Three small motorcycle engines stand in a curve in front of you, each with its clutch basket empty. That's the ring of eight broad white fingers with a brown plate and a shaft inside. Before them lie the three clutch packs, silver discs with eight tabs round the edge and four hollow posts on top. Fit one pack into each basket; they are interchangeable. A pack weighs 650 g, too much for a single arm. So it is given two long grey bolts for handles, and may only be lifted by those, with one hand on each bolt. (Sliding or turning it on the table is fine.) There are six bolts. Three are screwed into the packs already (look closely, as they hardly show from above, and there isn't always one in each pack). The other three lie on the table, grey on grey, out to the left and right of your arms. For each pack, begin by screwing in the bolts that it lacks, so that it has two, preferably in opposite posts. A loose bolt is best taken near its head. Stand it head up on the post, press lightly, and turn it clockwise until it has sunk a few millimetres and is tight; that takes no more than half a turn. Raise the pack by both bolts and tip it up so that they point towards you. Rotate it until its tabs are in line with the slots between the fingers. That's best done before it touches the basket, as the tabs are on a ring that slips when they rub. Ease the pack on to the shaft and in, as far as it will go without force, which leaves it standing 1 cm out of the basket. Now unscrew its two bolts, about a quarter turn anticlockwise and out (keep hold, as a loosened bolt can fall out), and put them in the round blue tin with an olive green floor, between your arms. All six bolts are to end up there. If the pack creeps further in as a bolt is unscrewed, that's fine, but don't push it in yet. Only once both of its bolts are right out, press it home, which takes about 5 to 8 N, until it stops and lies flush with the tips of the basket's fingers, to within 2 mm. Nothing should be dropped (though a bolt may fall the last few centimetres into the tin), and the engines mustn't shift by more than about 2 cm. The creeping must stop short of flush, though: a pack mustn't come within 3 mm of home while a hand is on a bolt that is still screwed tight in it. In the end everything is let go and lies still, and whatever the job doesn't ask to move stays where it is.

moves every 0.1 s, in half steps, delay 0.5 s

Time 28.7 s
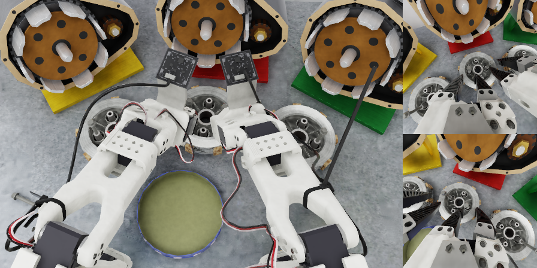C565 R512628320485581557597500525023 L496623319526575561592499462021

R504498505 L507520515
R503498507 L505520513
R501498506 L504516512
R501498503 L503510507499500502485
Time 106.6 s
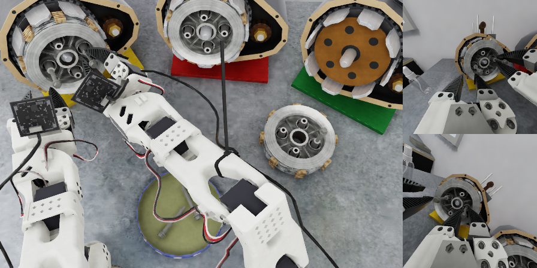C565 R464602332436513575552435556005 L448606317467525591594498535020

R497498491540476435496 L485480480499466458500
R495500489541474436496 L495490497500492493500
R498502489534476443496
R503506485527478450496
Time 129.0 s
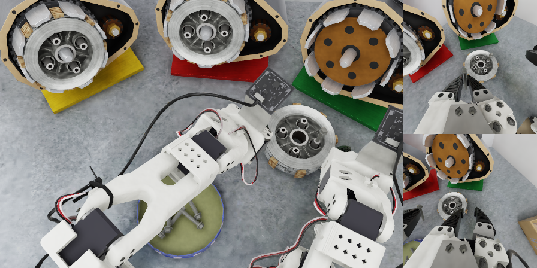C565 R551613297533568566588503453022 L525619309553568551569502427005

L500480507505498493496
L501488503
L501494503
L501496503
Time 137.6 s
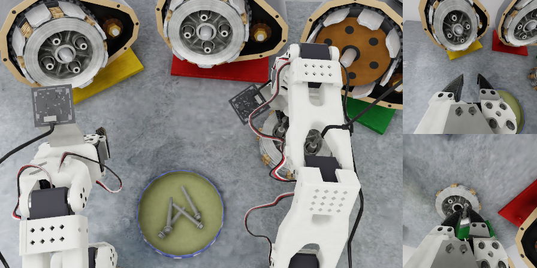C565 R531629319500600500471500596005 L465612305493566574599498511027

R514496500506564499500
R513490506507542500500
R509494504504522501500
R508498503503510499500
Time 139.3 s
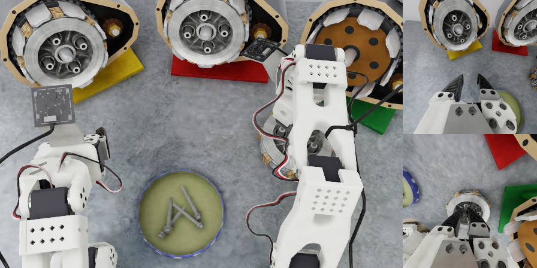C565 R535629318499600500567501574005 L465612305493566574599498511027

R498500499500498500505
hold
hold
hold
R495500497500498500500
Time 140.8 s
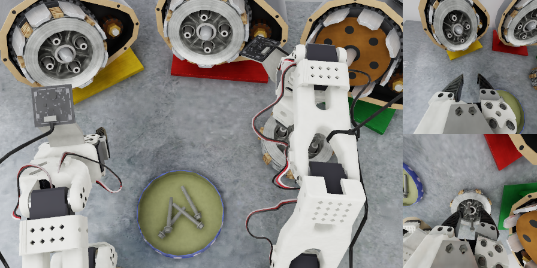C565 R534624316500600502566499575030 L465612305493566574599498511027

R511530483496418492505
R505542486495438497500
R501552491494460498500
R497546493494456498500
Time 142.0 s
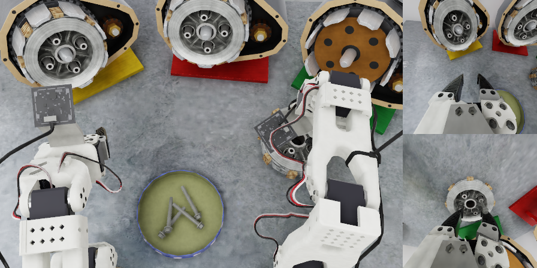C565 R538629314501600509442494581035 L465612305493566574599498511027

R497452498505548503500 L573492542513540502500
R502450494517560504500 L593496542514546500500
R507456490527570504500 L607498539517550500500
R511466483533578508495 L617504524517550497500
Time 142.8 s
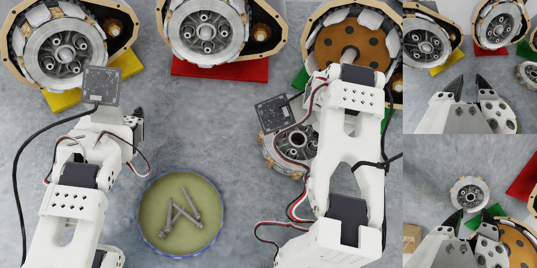C565 R539619312504598518487482598035 L483611315518558580598500478023

R510496475548578533500 L624524449514550490500
R509504477550574537495 L573516465506530495500
R509508480552570541495 L523502487502510497500
R509512484553564543494 L504494498
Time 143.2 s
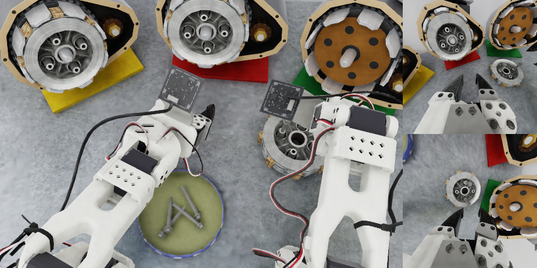C565 R543614307512589544550456575029 L508614315548548573584501445023

R509514487556562546500 L503496499
R511518491558558549500 L504498498
R511520495559552552500 L504498498
R504514498535528531500
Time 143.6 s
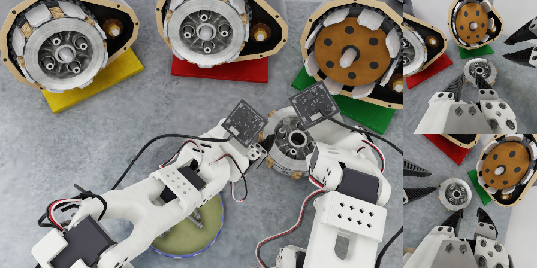C565 R546613302522572566590458515025 L523618308564543563570502428023

R497508501507504507500
R496504502
hold
R497504501
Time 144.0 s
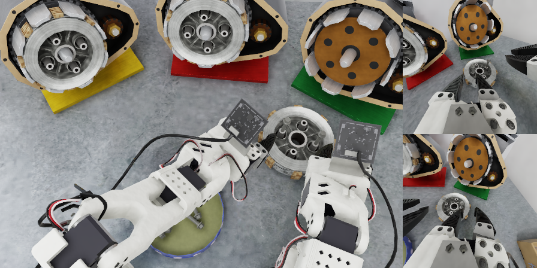C565 R548615300532552579594492468022 L523618308564542564570502428023

hold
R497502501
hold
hold
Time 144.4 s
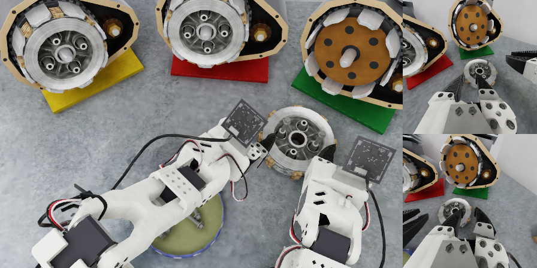C565 R549616300534547582592503460021 L524618308565542564570502428023

R497502501494498501500 L501504503495500504500
R496502502487494501500 L505508503490498508500
R492506509475490505500 L513512506483500515500
R491508513467490509500 L518518510474500524500
R489518519460488512500 L518514510472500527500
R490526525456486511500 L514512507469498527500
R494530527463486508500 L511512502474498524500
R497530529471488507500 L510508500480500518500
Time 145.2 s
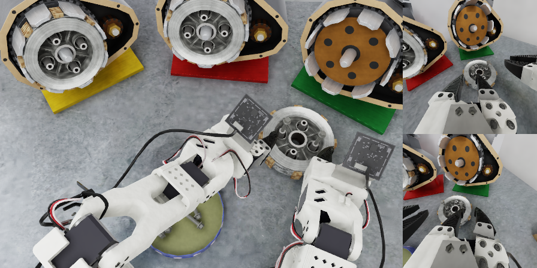C565 R548618300532554578592503461021 L525618309563546562569502428023

R497528525482492505500 L506510499487500513500
R501524523493494500500 L505510503494500505500
R503520517 L507512505
R503518514 L509512504499500502500
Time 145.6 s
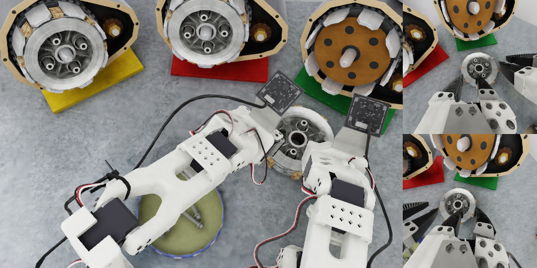C565 R547623304519578560595501467021 L528621311551571549569500428023

R506512509501500498484 L510514507
R511508502500504500484 L510520507
R509502501501502498491 L510520510
R507498500 L513520509
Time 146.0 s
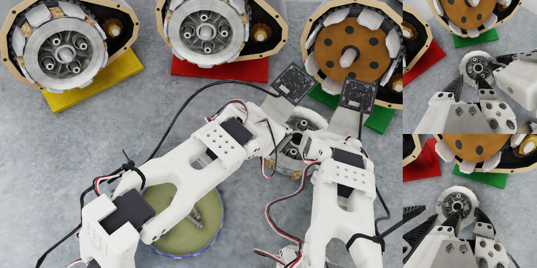C565 R547629308516583553595501470021 L530623312548575545569500428023

R506498502 L512518508
R506498502500500500500 L510516507
R504500501 L504510505500498500482
R504498501 L499504504500498500482
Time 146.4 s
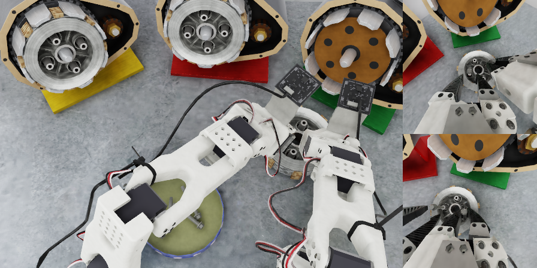C565 R548631309517583553595501469005 L532626313547576544569500428023

R504498501501500498495 L498502503500498500484
R504498501501500498495 L496502502500498500494
L496502502
L496502502
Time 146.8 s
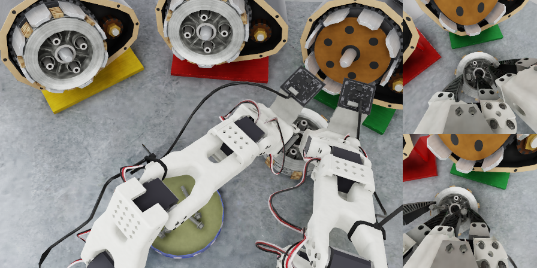C565 R548631309517583553595501469005 L534629314547576544569500427016

L496502502
L496502502
L496502502
hold
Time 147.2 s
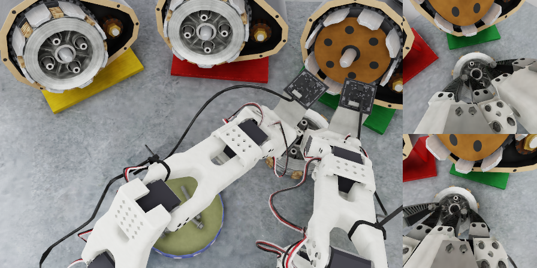C565 R548631309517583553595501468004 L535629313549576544568499427005

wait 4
R502496501 L499496502
R504492501501502498496 L498492503
R505486503504500498496 L501484503
R504484505 L502480504503502499496
R503476507507500497496 L504472505504502498496
R503470509511498495496 L507464505506502495495
R503474509511500495496 L507466507507502493495
R502476511512500496496 L504472508507500493495
R502482511509500497496 L504476508506500495495
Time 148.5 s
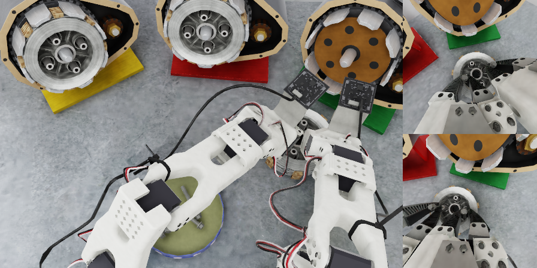C565 R548631309516584552595500469004 L535629313548577543568499427005

R500482510508500498496 L504476508506500495495
R500482510509500497496 L504476508506500495495
R500482510509500497496 L504476508506500495495
R500486507507500497496 L504480505506500495495
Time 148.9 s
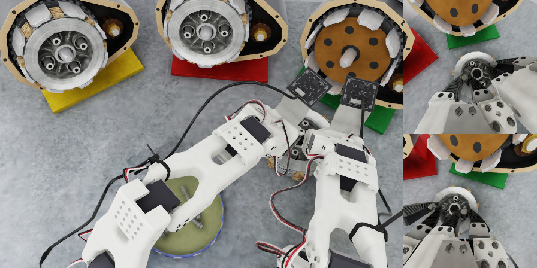C565 R548630308517584551595500469004 L535628313547577542567499426006

R500490507 L501486506503498495495
R498494506 L502490504
R501496503 L501492503
L502492501
L502494501
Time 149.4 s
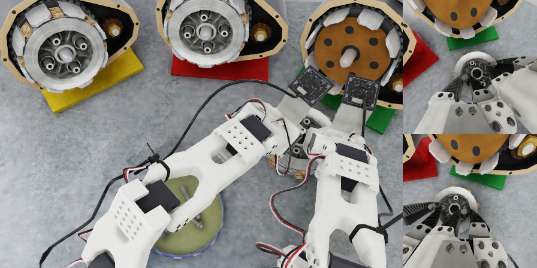C565 R549628309517583553595500469004 L535627313548577543567500425006

hold
hold
hold
R498502499
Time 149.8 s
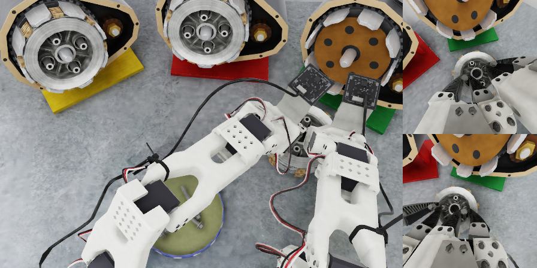C565 R549628309517583554595500469004 L535626313548576543567500426006

R496502495 L500500500501502498495
R496494495502496497496 L499492497505502496495
R493490495506494495496 L501488496509504494495
R495484494511492491496 L501484496516506491496
R495478494516490487496 L501478496520508489496
R495472494523490484496 L499474494525510485496
R494470491524490483496 L499472494528510483497
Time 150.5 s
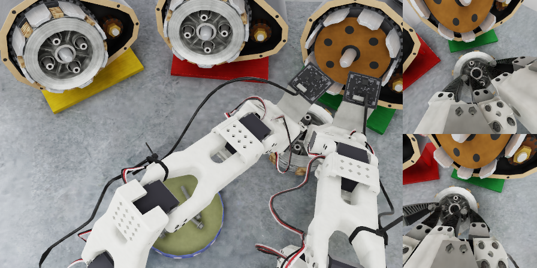C565 R548626310518581556595499470004 L535625313550574545567500426005

R492472490524490483496 L497474493528508483497
R494472491525490481496 L500474493531508483497
R496476495525492481496 L501474496531508483497
R498476499525494481496 L501476498530506484497
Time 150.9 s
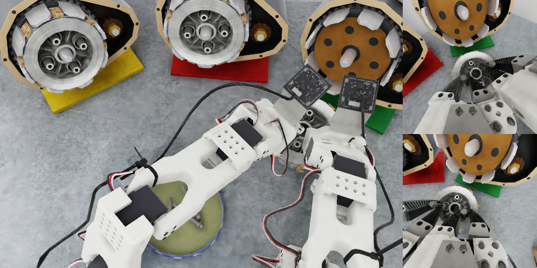C565 R548621309521571567597493476004 L535621313557565551564504423004

R501474503525494481496 L503476502530504484497
R504470505528496480496 L507474505531504483497
R501470503528496480496 L505474503531504483497
R498474499525498481496 L503476499531504483497
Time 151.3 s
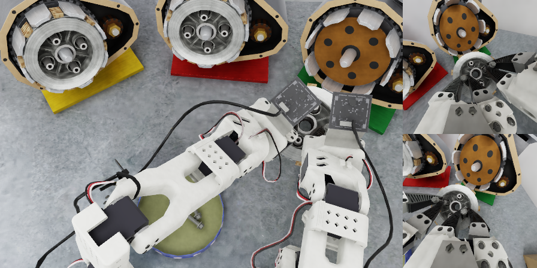C565 R547615308525555579597483481004 L534616312566547558560513421004

R500476500525498481496 L503480499528502483497
R502476501527500482496 L504478501528502483497
R504478508527500485496 L508474506531500480497
R510482514526502486496 L514472512530500477497
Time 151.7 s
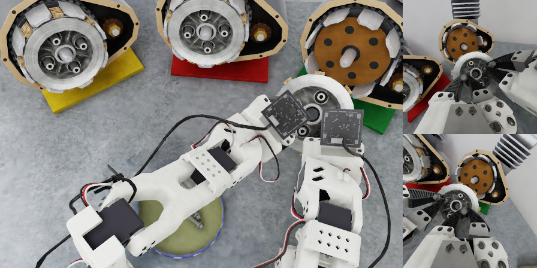C565 R547610309528536589594473481004 L535611313572527564560521423004

R508492510515502493496 L512480508520500485497
R509492508513504495496 L510484507518500488497
R510486510520504492496 L512482508520500485497
R510482510520504492496 L512480508521500483497
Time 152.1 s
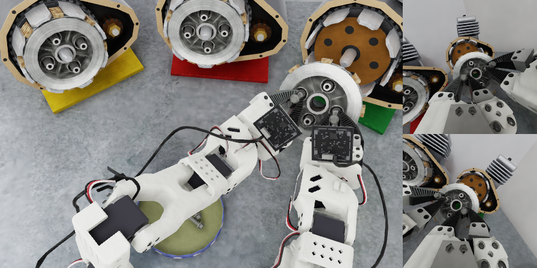C565 R547606309530518594591465477004 L535607314574509566562527427004

R507488507513502495496 L508486503517500490497
R505488506517502492496 L507486505519500486497
R507484507526502491496 L508480506524500480497
R507484507522502493496 L508482506520500485497
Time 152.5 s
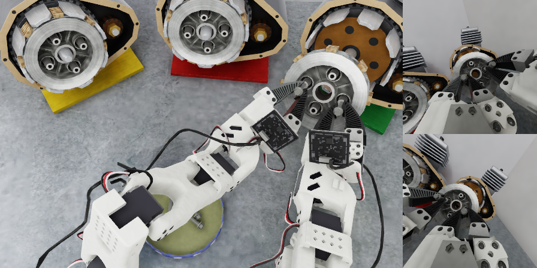C565 R549603312532502595588463471004 L537605317574493567566530431004

R507490507521502495496 L507486505520498485497
R507494507524502493496 L507490505524500480497
R504494505519502494496 L503488502517500485497
R501496503508500498496 L501490498510500492497
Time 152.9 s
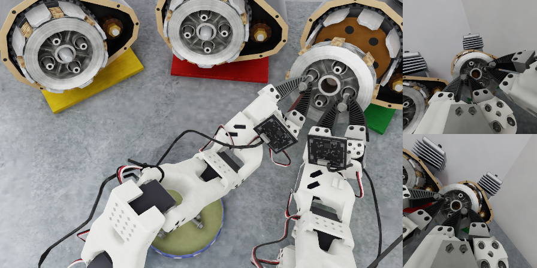C565 R550602313534490594586462465004 L538604318573480566568531434004

R500496500 L501492496508500496497
R500494500 L501492496507500497497
R500494500 L499492497505500496497
R500496500 L501492496506500495497
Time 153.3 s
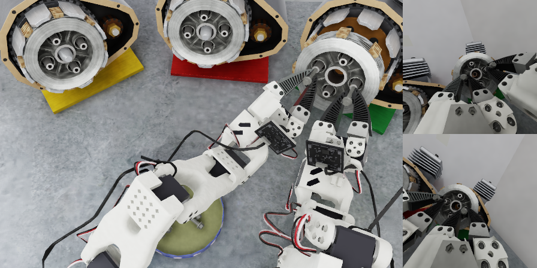C565 R551601314534478591584462460004 L539603320570468564571532437004

R501496498 L499492497505500496497
L501494498
hold
hold
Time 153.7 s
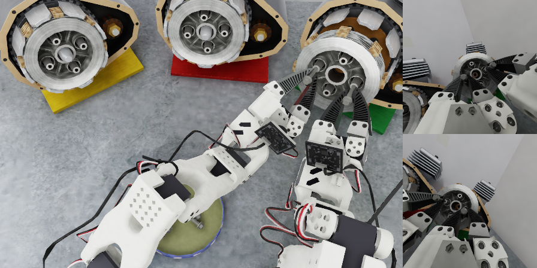C565 R552601314534477591583463460004 L539603320570467564572532438004

hold
L501498498
L501498498499502497497
R501504498497500501496 L501500498501502496497
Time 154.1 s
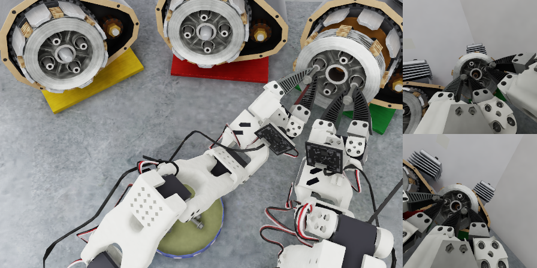C565 R551600314534476591583463459004 L539602320569465563572532439004

R499508497496502499496 L501502498502502494497
R501506498 L501504498500502493497
R504502501500502500496 L503504499500502493497
R505504503501500503496 L505506503
R505504506 L508508506497502498497
R507504507501500503496 L507508507
R507504507 L507508507
R506504509501500503496 L509508508
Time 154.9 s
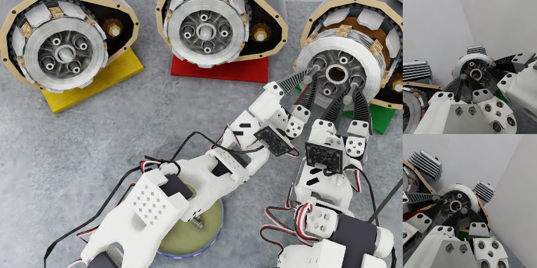C565 R551600314534475591583463459004 L539602320568462562573531439004

R506504509 L508506510
R506506509501500503496 L506508509
R506504509 L506506509
R506504509502500504496 L506506509
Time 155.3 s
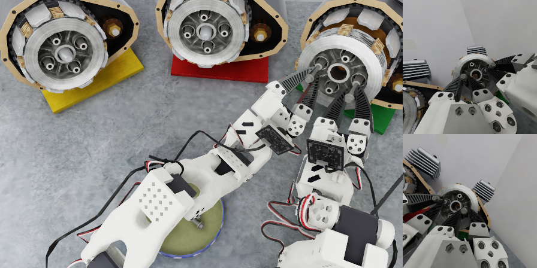C565 R553601316535476591583463458004 L541603321568460562573530439004

R507504507 L506506509496502499497
R504502505 L505506506
R503502502 L503504502
L502506501
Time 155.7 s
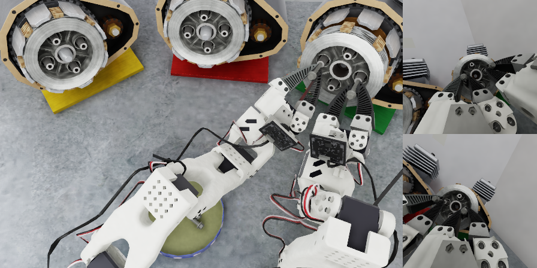C565 R554602317535475590583464458004 L542604323568460562573530439004

L503506499
L502506501
L502506501
L502504501
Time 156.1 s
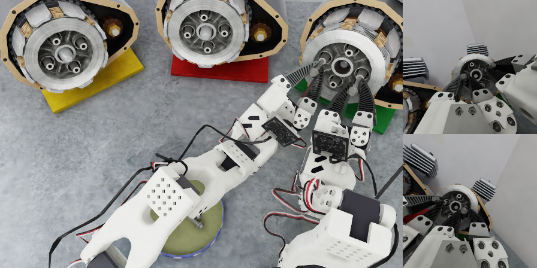C565 R555602318536475590583465457004 L543604324567460562574529439004

hold
hold
hold
R501502503
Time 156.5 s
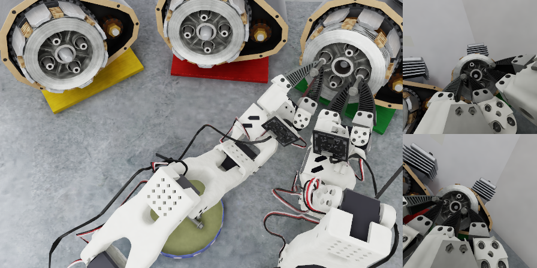C565 R555602318536475590583465457004 L543604324567460562574529439004

R502500504 L502504504
R504502505 L504504508
R504502508 L504502508
R503506509501500503496 L505502506501500498497
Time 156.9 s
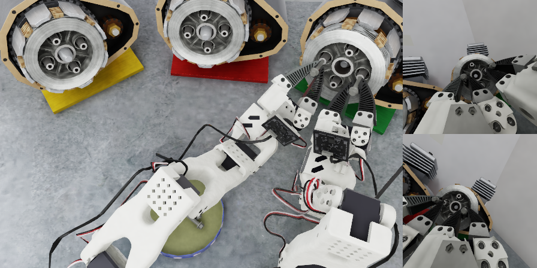C565 R555602318536475590583465457004 L543604324568461562573528438004

R504506508 L504504508
R504502508 L504504505
R501506506 L502508504496500502497
R501510503496500502496 L502514504495500504497
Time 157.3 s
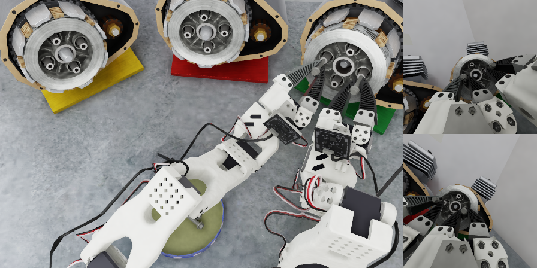C565 R556603319536475590583465457004 L544605325568461562573528438004

R501508503 L501512503
R499510502494500501496 L501514503496500502497
R498514499493500503496 L500520500494500505497
R499518497491500503496 L500526500493500507497
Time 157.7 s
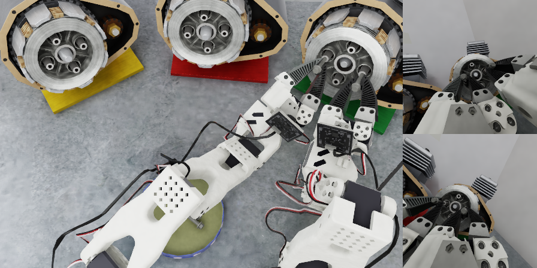C565 R556604321537476590584467457004 L544606326567460563574528439004

R499520497489500505496 L502530501492500509497
R498520499489500505496 L500528500492500509497
R498518499491500503496 L500528500493500507497
R497518498491500503496 L500528500493500507497
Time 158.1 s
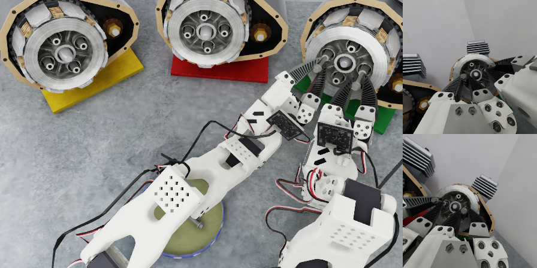C565 R556604321537475590584467457004 L544606326567461563574528438004

R499518497491500503496 L499528502493500507497
R499516497491500503496 L500526500493500507497
R497518498491500503496 L500526500493500507497
R498514499493500503496 L500524500493500507497
R498512499493500503496 L500518500494500505497
R498510499 L500516500497500505497
R498506499 L500514500
R500506500 L500512500
R500506500 L502508501
L500508500
L500504500
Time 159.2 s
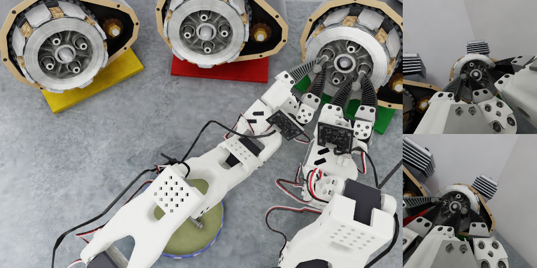C565 R557604321537476590584467457004 L544606326567461563574528438004

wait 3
L500502500499500502518
L500502500500500500518
L501500498500500500514
L503496499
L501494498
hold
hold
L500496500
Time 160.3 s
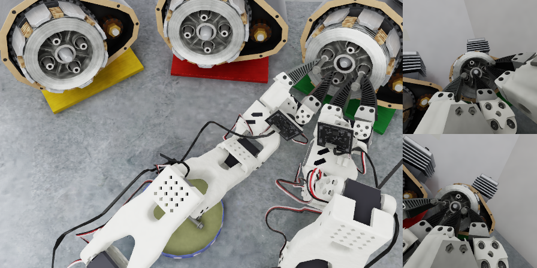C565 R556604321537476590584467457004 L544607326567463564574528438020

L499494502
L493492500498498503500
L488490497495498507500
R501496503493502495496 L477490487493498510500
R501492503485502490496 L470488480492498509500
R497492505465502484496 L461492497472498505500
R492496504449502475496 L451494515455494498500
R491492503446498463496 L435490535434488484500
